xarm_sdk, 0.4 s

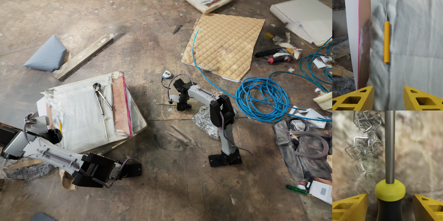R 399 -84 14, 3 12 -99, 98 -22 0, 45. L 182 592 254, 44 29 -85, 30 -94 -16, 29. Camera -43 80 902, 42 -6 -90, -11 -99 1
right.set_servo_cartesian([399.4, -84.0, 13.6, 179.8, -7.0, 77.2])
right.set_gripper_position(410)
left.set_servo_cartesian([182.5, 591.9, 253.8, -169.5, -30.3, 12.4])
left.set_gripper_position(263)

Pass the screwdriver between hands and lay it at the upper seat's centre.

right.set_servo_cartesian([398.8, -84.2, 18.9, 179.4, -7.3, 77.3])
right.set_gripper_position(0)
left.set_servo_cartesian([182.6, 592.8, 255.8, -169.2, -30.4, 12.3])
left.set_gripper_position(271)
